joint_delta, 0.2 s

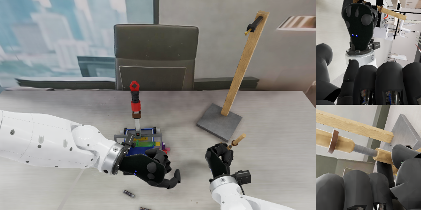R joints -72 -39 14 -98 -144 15 49, 442 -267 90, 58 -72 -39, -82 -52 -26, 10, tips -11 -139 187, -4 -152 186, -19 -117 104, -8 -115 99, 5 -116 88. L joints 3 -60 48 -92 94 33 45, 339 -59 164, 36 -60 -71, -51 -77 39, 30, tips -20 136 200, -15 169 193, -13 122 113, 1 121 103, 13 122 90. Camera 90 -16 695, 69 -1 -73, -2 -100 0

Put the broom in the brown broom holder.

R509488469503440431507490t500500500i500500500r500500500 L500500500500500500500499t500499500i500500500
